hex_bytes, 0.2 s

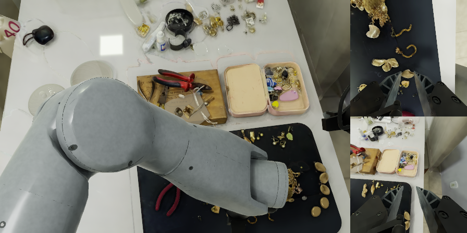R 361 696 338, -12 83 55, 98 1 20, 28. L 128 810 137, -1 100 -1, -11 -1 -99, 28. Camera 830, 0 90 43, 100 0 0

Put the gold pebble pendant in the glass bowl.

800800800800800800AA280A7EF6F380C8097FDBAA
